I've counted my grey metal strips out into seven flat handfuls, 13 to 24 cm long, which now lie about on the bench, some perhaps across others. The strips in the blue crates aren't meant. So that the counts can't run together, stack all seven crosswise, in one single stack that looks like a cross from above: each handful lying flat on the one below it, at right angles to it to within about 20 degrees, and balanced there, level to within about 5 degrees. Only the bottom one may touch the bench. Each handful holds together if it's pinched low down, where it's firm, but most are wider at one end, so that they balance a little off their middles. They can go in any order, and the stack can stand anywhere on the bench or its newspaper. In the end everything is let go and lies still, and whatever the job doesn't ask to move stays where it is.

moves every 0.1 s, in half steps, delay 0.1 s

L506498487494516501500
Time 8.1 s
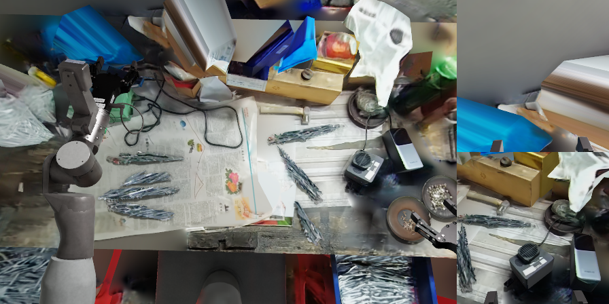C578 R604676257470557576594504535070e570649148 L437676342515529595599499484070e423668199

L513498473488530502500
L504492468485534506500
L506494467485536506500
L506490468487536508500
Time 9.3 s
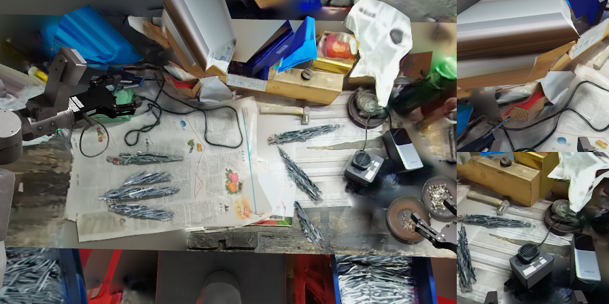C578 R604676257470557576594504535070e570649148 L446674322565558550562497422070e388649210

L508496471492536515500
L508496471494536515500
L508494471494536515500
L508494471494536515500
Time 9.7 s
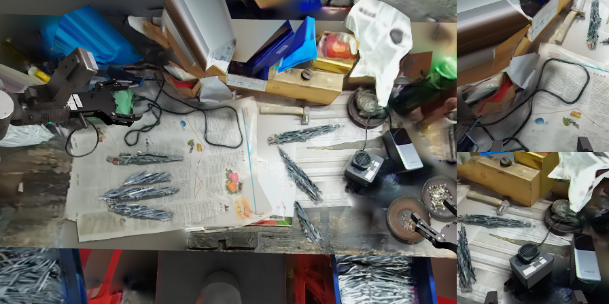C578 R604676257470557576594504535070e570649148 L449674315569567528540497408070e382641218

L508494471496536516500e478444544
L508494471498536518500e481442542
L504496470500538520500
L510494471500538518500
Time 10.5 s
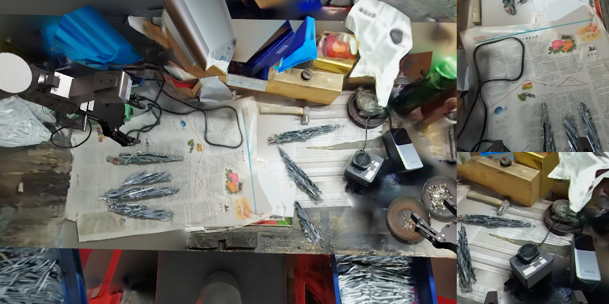C578 R604676257470557576594504535070e570649148 L454672301557582491488498401070e378620234

L506494470506538519500
L504494470506536519500
L510492469506538517500
L510492469508538515500
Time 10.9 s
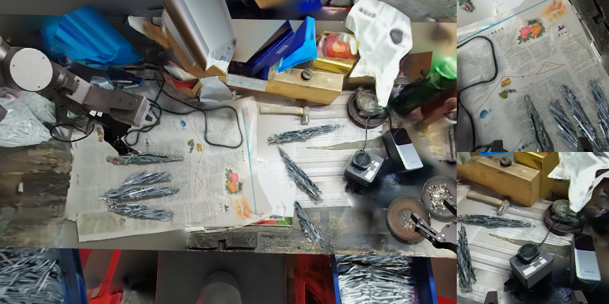C578 R604676257470557576594504535070e570649148 L455672295543588481463498407070e378606240

L510492469508538515500
L510494467510538513500
L510494467510538513500
L510494465510538513500e516454516
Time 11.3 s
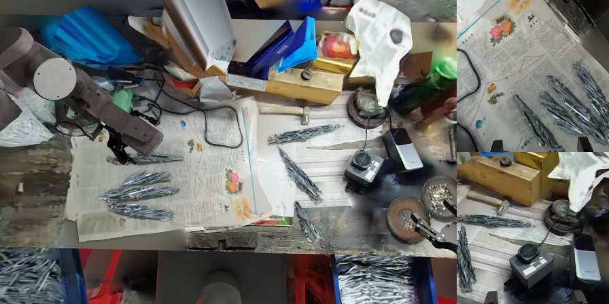C578 R604676257470557576594504535070e570649148 L457670289529593477440499420070e381596245

L510494467512540514500
L510494469513540512500
L512494467513538510500
L512494467513538510500
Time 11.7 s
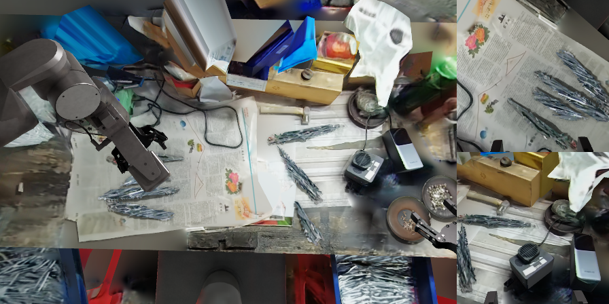C578 R604676257470557576594504535070e570649148 L459669282515597479421499439070e384589248

L512494465513538508500e515454506
L510496465515538508500e516448504
L508494469517538508500
L510494469513536506500
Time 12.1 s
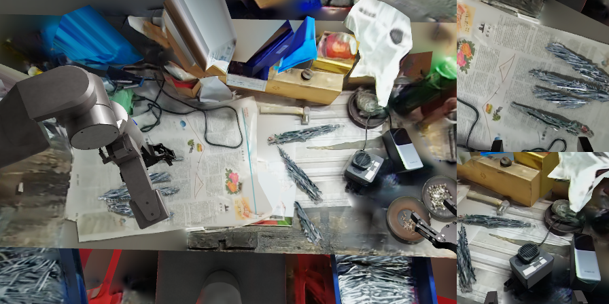C578 R604676257470557576594504535070e570649148 L461669276505599487408500462070e387582248

L509496473512530503500
L507498479510524501500e512458498
L506498487504514500500e517452496
L499496492506512503500
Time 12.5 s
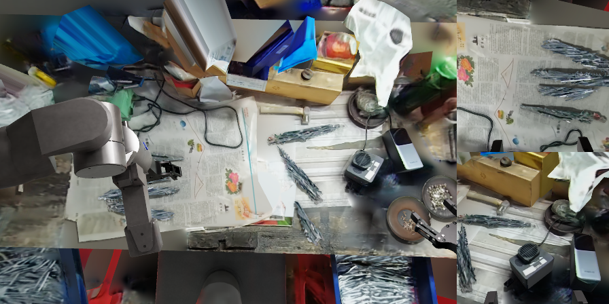C578 R604676257470557576594504535070e570649148 L463668271502600494402501480070e388577248

L501498490508514503500
L504498484506516501500e513466496
L506498485506516501500e517458494
L499496490506514503500
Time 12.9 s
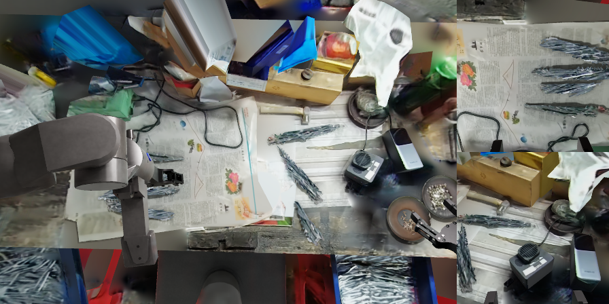C578 R604676257470557576594504535070e570649148 L464668269501600498401501490070e390572248

L499498492504508502500
hold
hold
hold
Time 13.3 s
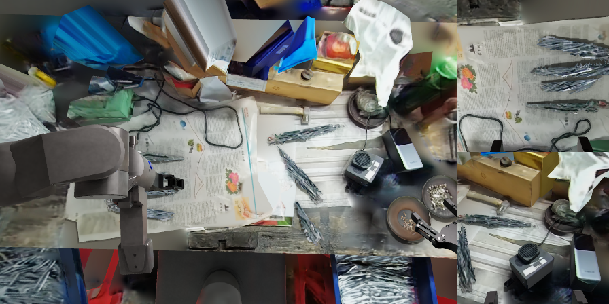C578 R604676257470557576594504535070e570649148 L464667268500600500400500494070e391569247

R495498507502498500500e506500503
R481492526504490500500e519502512
R458486549508476501500e539504525
R435478569512464501500e558506539
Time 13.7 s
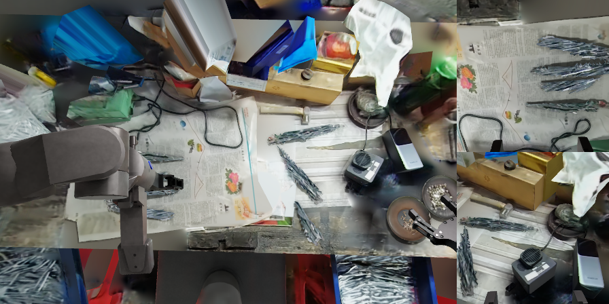C578 R600674262464555575591503542070e575649151 L464667268500600500400500494070e391569247

R417474580514456500500e572502551
R403470583514450498500e585494563
R396470576511446495500e594484574
R396476562507442493500e601472583
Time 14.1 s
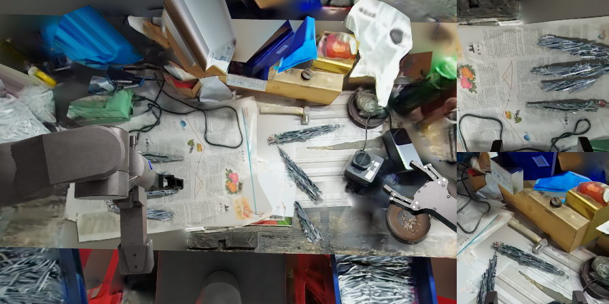C578 R584669275443549566575499566070e588648160 L464667268500600500400500494070e391569247

R402484546505440489500e602456589
R418496528502442484500e598438589
R442508511497446479500e592422588
R472518497491454475500e583408581
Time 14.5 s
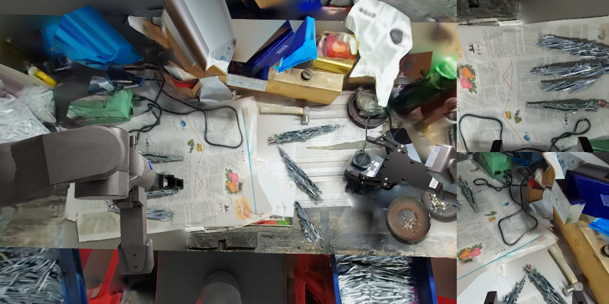C578 R564667283424554536538491592070e608636178 L464667268500600500400500494070e391569247

R506522487487460472500e570394571
R536524482486468470500e559386562
R567522480484478468500e544382548
R590516477484486468500e532382532
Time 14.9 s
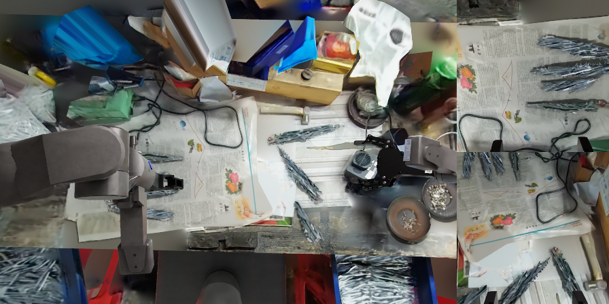C578 R567671280429569515516495599070e620619189 L464667268500600500400500494070e391569247

R604506475486494470500e522386521
R610498475490498470500e511396509
R604492477491502475500e504410502
R591484481493506479500e498426498
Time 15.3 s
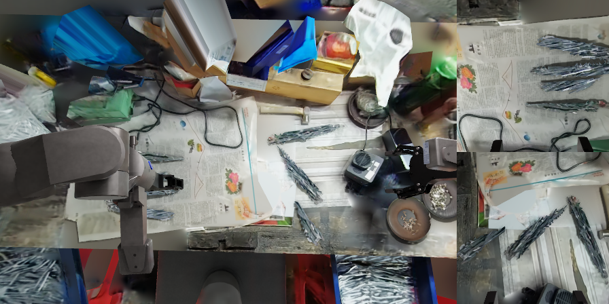C578 R585673275443582505510502599070e624598194 L464667268500600500400500494070e391569247

R571486483494506483500e496444498
R544494487495502491500e498468498
R521496497e498488500
R506500499
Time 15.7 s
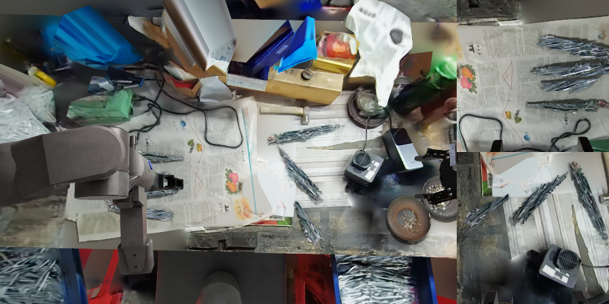C578 R597670272451587503513504599070e624588193 L464667268500600500400500494070e391569247

hold
hold
hold
L504506500498498498500e498504500
L512518498495488491500e494516503
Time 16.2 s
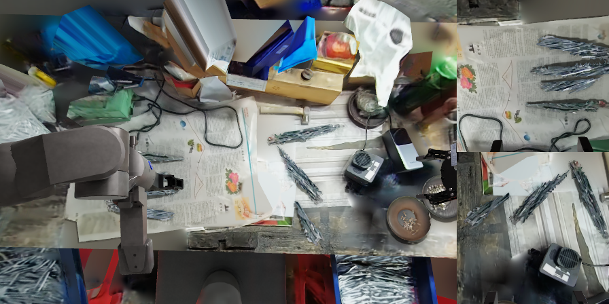C578 R597670272451587503513504599070e624588194 L464667268500600500400500494070e391569247

L521536493492472485500e487532506
L525552491486458482500e483548506
L523566491484448480500e481560508
L518580498484438480500e475570503
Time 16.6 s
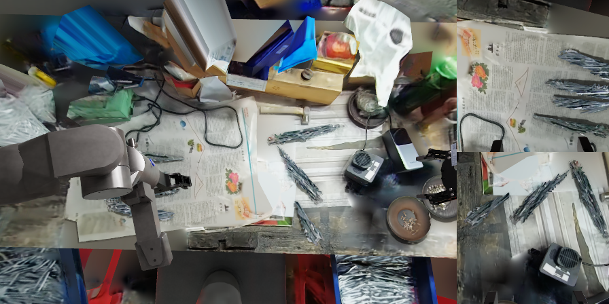C578 R598670272451587503513504599070e624588194 L469675267511599496404510472070e389576248

L502592498484432486500e474576497
L482604500485428492500e475578493
L460612497488428499500e474576485
L433618488489430507500e472574478
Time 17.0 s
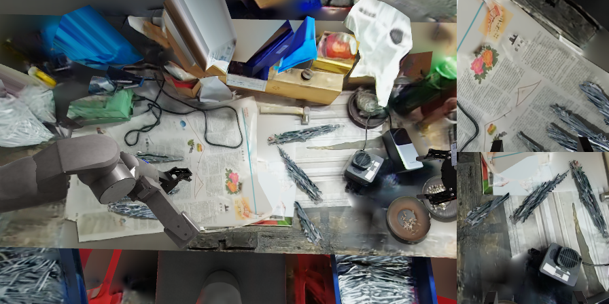C578 R598670272451587503513504599070e624588194 L469693269523597497430515430070e384590248

L412616475490434515500e475568473
L402608464491442521500e477562471
L401594455493452523500e481552471
L407576452493462523500e485540474
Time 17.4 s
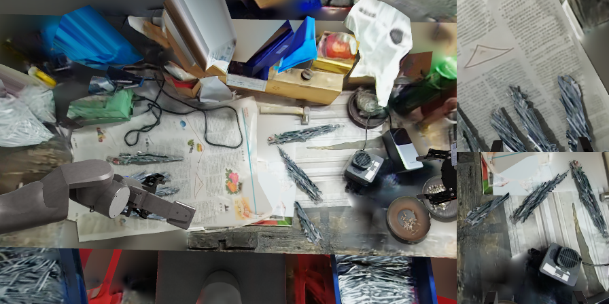C578 R598670272451587503513504599070e624588194 L452714266512599502466506406070e380602243

L425556458494474519500e488530480
L453534472497486512500e494518487
L480514485498494504500e497508494
L495504495
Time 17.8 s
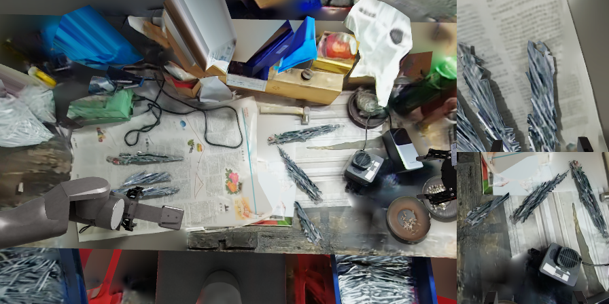C578 R598670272451587503513504599070e624588194 L440724260501600501480501402070e378607240

hold
hold
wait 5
L498518500500498500470
L498536500500498502470
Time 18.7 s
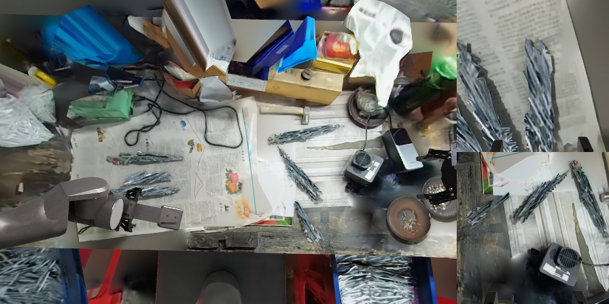C578 R598670272451587503513504599070e624588194 L439724260501600500482500402066e378608239

L498536498500500502479
L500526498500502500495
L500518498
L500514500
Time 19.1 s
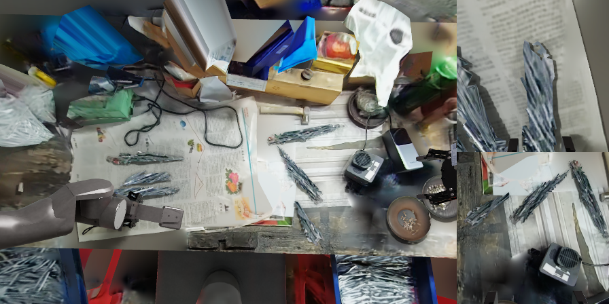C578 R598670272451587503513504599070e624588194 L439730259500600500482500402041e379611241

L502510500
L502506502
L502504502500500500460
L502504502500500500460
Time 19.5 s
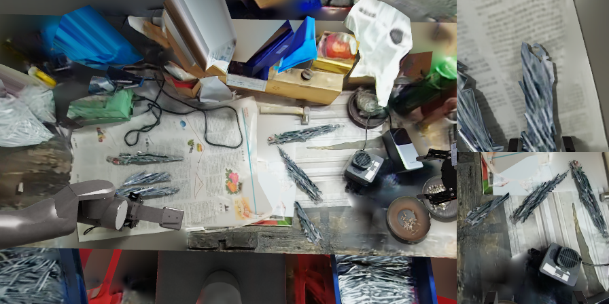C578 R598670272451587503513504599070e624588194 L439732259500600500482500402034e380612241

L502502500500500500472
L502502500500500500479
L508476501500502500479
L512448501500506500479
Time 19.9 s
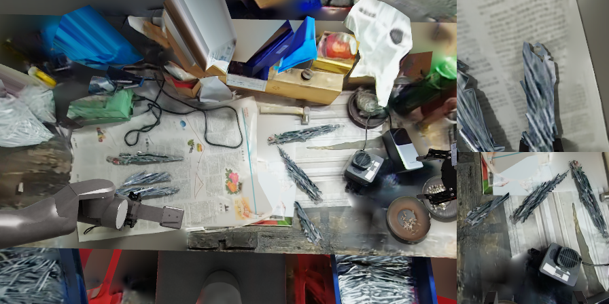C578 R598670272451587503513504599070e624588194 L439732259500600499482499402021e380612241

L541450507502518498490
L563468512504528499490
L556484505502524500490
L556492507502524500490
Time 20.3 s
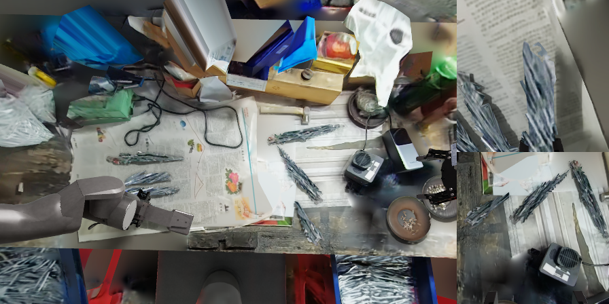C578 R598670272451587503513504599070e624588194 L447724260500600500470500405021e383609246

L564498508500530500490
L553498509500524500490
L553498511502524500490
L563500510502528500490
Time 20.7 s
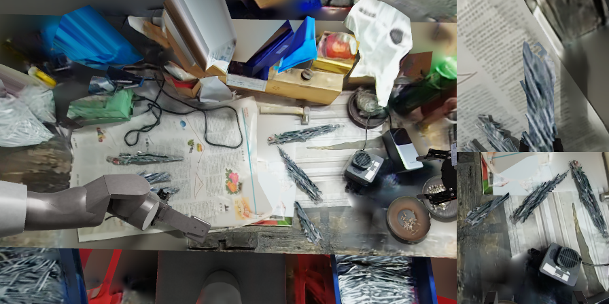C578 R598670272451587503513504599070e624588194 L457724260500600499455499411021e392609253

L553498509502524500490
L553498509502524500490
L565500510502528500490
L555498509502522498490
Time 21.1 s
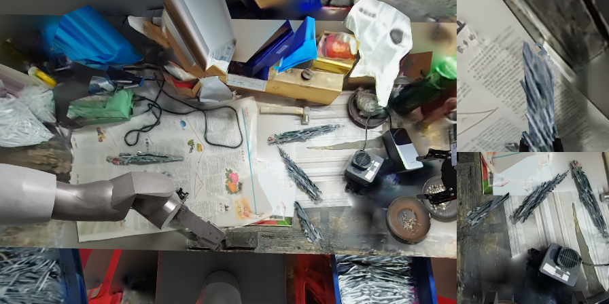C578 R598670272451587503513504599070e624588194 L468724261500600499440499420021e402609260

L555498511502524500490
L563498512502530500490
L555498509502524498490e548504516
L547498510502520500490
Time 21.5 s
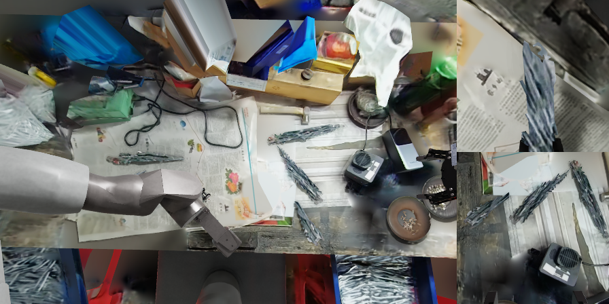C578 R598670272451587503513504599070e624588194 L480724263500600500426500432021e414609265

L550500506500520500490
L554498507500522498490
L535498508502514500490
L527502507502510500490
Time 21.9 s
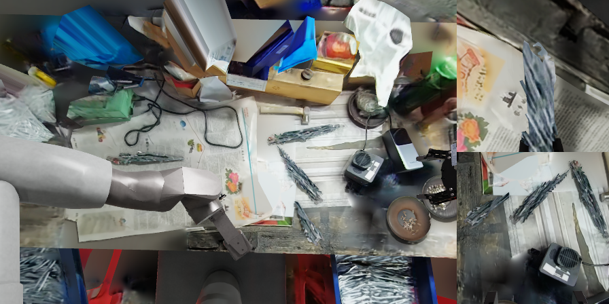C578 R598670272451587503513504599070e624588194 L489724263500600499418500443021e422609267

L526506505502510500490
L522506505502510500490
L518506502500508500490
L516506502500508500490
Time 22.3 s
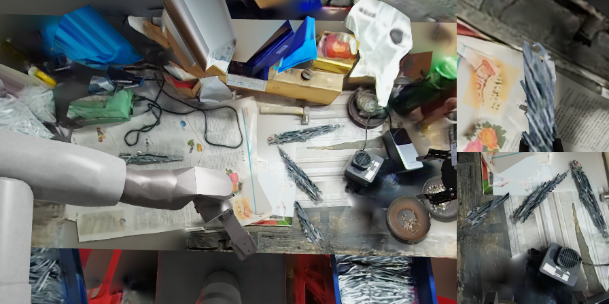C578 R598670272451587503513504599070e624588194 L493725264500600500415500448021e427610267

L516506502502508500490
L516506502502508500490
L514506502500506500490
L508502501e500512498
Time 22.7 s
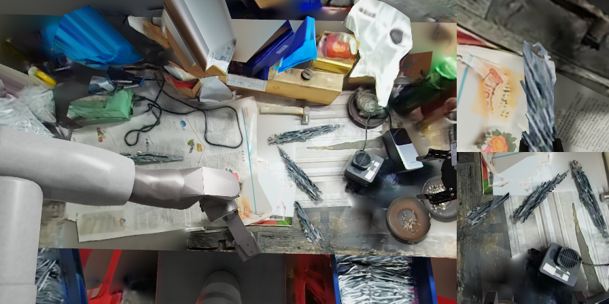C578 R598670272451587503513504599070e624588194 L496726264500600500412500452021e429611268

Le496510498
hold
hold
hold
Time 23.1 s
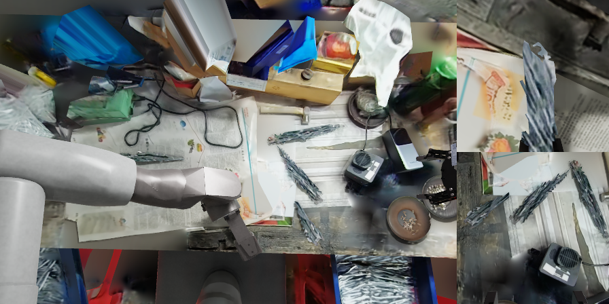C578 R598670272451587503513504599070e624588194 L497726264500600500412500453021e430612267

L502512502
L500524502
L500526502
L500520500
L502514500
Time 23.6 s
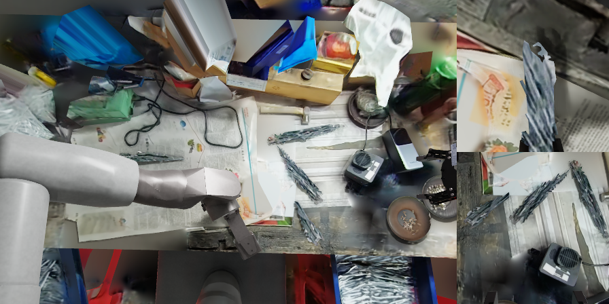C578 R598670272451587503513504599070e624588194 L497730265500600500412500452021e430614267

L500510500
L500506500500502500514e495512495
L500502500500502500510e494510497
L502500498500500500508
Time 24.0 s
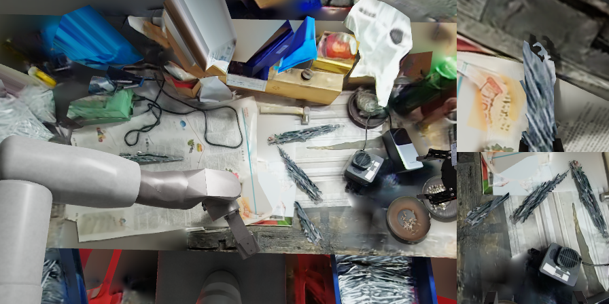C578 R598670272451587503513504599070e624588194 L497732265500600500412500453030e430616266

hold
hold
hold
L494472503500496500514
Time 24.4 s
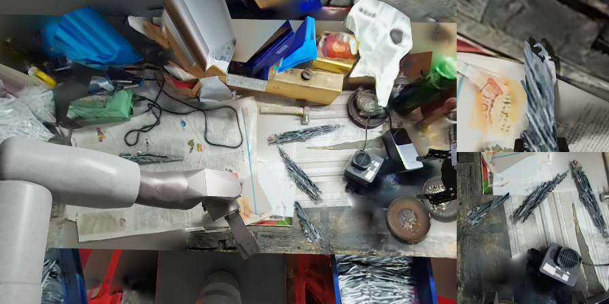C578 R598670272451587503513504599070e624588194 L497731265500600500412500453030e430616266

L487442506500492500514
L467448524500480498510
L447470536502468498500
L454490529502474500500
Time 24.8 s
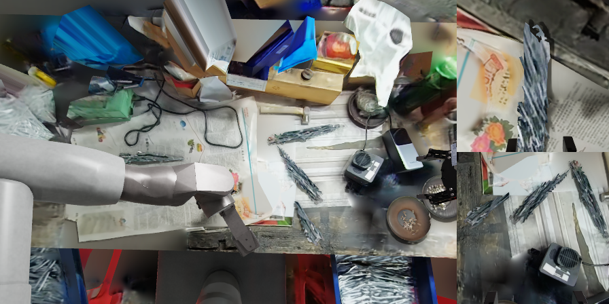C578 R598670272451587503513504599070e624588194 L492724267500600500417500445043e424612267

L459494525500476500500
L448498530498470500500
L456500527500476500500
L457500525500476500500
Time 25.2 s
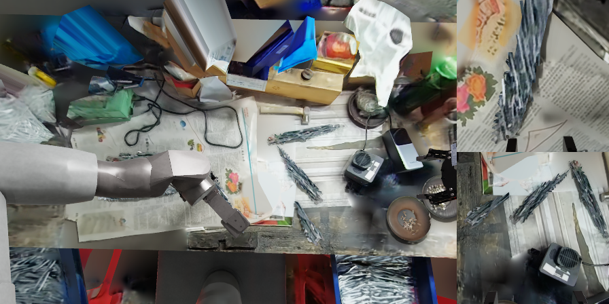C578 R598670272451587503513504599070e624588194 L482723273500600500429500430043e414611265

L448500528500468498500
L455500525500474500500
L455500523500476500500
L448500530500468500500
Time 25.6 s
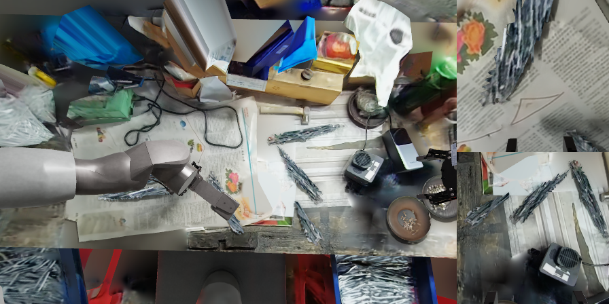C578 R598670272451587503513504599070e624588194 L474723278500600500442500418043e407611262

L455500525500474500500
L457500525500476500500
L446500530500470500500
L454502527500476500500
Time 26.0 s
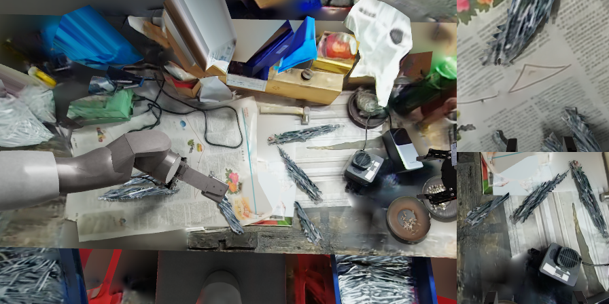C578 R598670272451587503513504599070e624588194 L465723283500600500458500409043e401611259

L454500527500474500500
L446500532500468500500
L454500529500474500500
L459500523500478500500
